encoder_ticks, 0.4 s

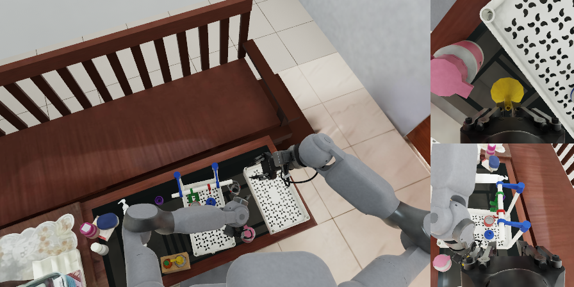R joints 12 32 -41 105 24 -24 -65, 460 -72 416, 10 58 -81, 95 19 25, 34. L joints 7 -75 72 -84 66 -25 54, 403 -55 41, 23 -11 -97, 43 90 0, 11. Camera 65 52 1461, 44 -1 -90, -3 -100 -1
2182,2417,1582,3240,2320,1778,1313,34,2124,1198,2865,1095,2801,1759,2664,11

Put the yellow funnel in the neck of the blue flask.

2182,2417,1582,3240,2320,1778,1313,34,2096,1290,2824,967,2773,1781,2667,0
